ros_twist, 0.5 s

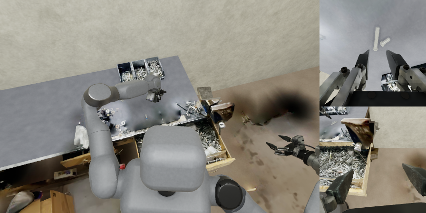R 304 -565 233, 69 41 -59, 51 -86 0, 88. L 667 58 59, 38 -14 -92, 28 96 -3, 31. Camera -120 31 1181, 52 1 -85, 6 -100 2

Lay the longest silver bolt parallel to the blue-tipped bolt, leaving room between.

right_twist: {linear: {x: 0.000, y: 0.000, z: 0.000}, angular: {x: 0.00, y: 0.00, z: 0.00}}
right_gripper: {position: 0.088}
left_twist: {linear: {x: 0.003, y: -0.003, z: -0.007}, angular: {x: 0.04, y: -0.06, z: -0.09}}
left_gripper: {position: 0.031}
